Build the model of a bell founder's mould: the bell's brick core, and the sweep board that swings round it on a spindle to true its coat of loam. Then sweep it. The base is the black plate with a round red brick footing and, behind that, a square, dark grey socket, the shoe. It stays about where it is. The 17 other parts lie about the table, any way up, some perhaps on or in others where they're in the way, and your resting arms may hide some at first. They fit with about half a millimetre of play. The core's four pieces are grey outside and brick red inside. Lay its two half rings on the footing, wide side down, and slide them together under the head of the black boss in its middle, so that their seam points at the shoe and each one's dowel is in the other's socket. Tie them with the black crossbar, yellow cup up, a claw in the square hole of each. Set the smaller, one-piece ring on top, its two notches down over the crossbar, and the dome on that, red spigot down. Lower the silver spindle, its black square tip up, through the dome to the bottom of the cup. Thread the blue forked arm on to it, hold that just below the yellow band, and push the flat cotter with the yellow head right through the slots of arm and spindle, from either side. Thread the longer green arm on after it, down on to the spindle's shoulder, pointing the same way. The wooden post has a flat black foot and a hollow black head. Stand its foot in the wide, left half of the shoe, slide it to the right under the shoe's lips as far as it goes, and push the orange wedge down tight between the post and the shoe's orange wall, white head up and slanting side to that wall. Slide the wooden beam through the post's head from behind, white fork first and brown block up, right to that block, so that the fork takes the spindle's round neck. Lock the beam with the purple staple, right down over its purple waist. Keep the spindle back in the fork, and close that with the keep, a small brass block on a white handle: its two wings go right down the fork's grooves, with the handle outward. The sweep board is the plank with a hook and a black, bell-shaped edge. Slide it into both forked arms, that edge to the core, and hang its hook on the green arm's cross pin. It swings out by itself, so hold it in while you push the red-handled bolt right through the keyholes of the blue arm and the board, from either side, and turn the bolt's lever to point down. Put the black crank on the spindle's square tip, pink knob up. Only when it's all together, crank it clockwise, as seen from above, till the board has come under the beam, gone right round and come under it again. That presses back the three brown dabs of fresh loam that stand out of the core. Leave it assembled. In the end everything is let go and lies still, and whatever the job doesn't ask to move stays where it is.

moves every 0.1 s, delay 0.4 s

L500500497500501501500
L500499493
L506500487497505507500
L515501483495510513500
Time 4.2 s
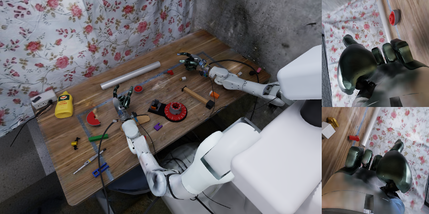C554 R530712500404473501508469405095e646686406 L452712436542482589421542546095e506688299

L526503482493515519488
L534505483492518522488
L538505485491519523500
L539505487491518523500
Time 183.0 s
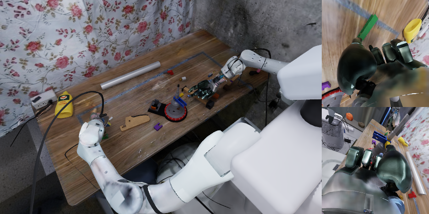C554 R541716431403500477499400506027e670666417 L422737379474596492476502597032e482660281

L497510500
L497508500
L499504500
hold
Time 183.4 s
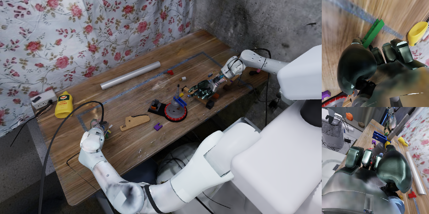C554 R541716431403500477499400506027e670666417 L421746377475596493476501597032e483662282

L500500501501500500466
L500500500501500500466
L499500499500500500488
L500501499500500500488
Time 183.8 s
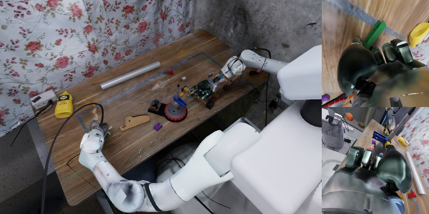C554 R541716431403500477499400506027e670666417 L420749377475596492476501597032e483662283

L499500499500500500488
L499496499
L500492499
L500482501
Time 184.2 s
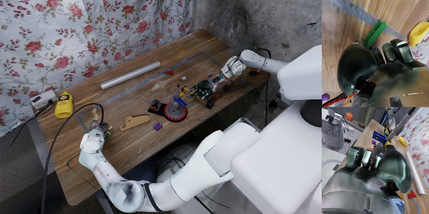C554 R541716431403500477499400506027e670666417 L420748377475597493476500597015e483662283

L500475501
L499471501
L499472500
L500483500
L500494501
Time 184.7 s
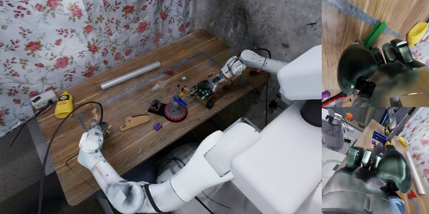C554 R541716431403500477499400506027e670666417 L420743377475597493476501597015e483661282

hold
hold
hold
hold
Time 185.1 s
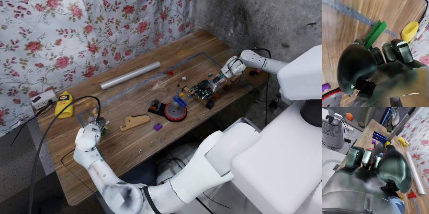C554 R541716431403500477499400506027e670666417 L420736377474596493476500597015e482658280

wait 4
R502499500 L503493502500499498490
R504498500 L506486503500498497490
R506495500499501502500 L514471509499497492490
R507493500498501503500 L521462513498495487490
R508489498497502506500 L527454520497494483490
R507484497496503508500 L530451524497493481490
R506480494495504510514 L533451526497492480490
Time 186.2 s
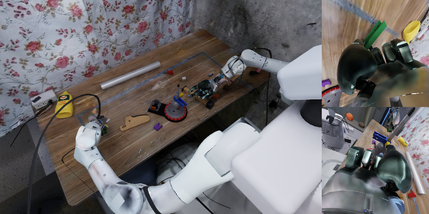C554 R542715430403498477501400507027e672666416 L426730378485598490473506596015e481658282

R504477494494504513514 L535452526497491479490
R502477492494504514508 L537453527496491479490
R500477492493505513500 L538453527496492478490e490487518
R499476491493505513500 L539453528497492478490e488483516
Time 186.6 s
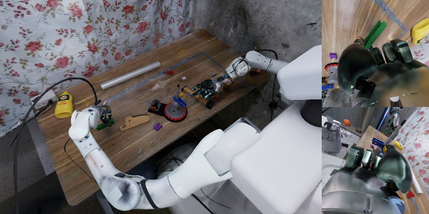C554 R544709429403487481511401512033e676666412 L438715385512598485467518592015e479657287

R498476492493504514500 L535456523495491479490
R498476491493504514500 L538456523495491478490
R497476492493504513500 L540455526496492477490
R496477491493504513500 L541454526497492476490e492484513
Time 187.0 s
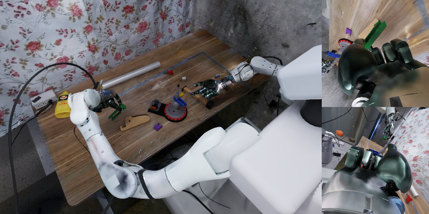C554 R544698425407464490533408521040e681669404 L456695396549586483464537586015e476655296

R495477491494505513500 L541454526496491476490e491481509
R495477490493505514500 L535459522494491479490
R495475490493504514500 L539458524495491478490
R494476490493504513500 L542457525496491476490
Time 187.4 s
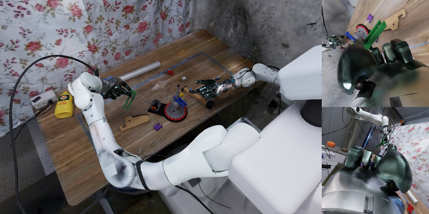C554 R542688422415447499551418527040e681674396 L474678406578562486471554579015e474652302

R493476489493504513500 L541456525496491476490e497492510
R493475489493504514500 L541456524496491476490e497492508
R492474489493504514500 L538460523495491479490
R491473490493504513500 L541461523495491478490
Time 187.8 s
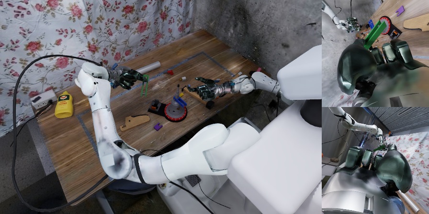C554 R540679419426433509566431530040e679679388 L488664414593536493480567572015e473649306

R489471490493503513500 L544459522496491476490
R490474493494503511500 L537469517497493480490
R491478495496502508500 L530477512498495484490e513519515
R493485498498501505500 L518486507499497490490e506509505
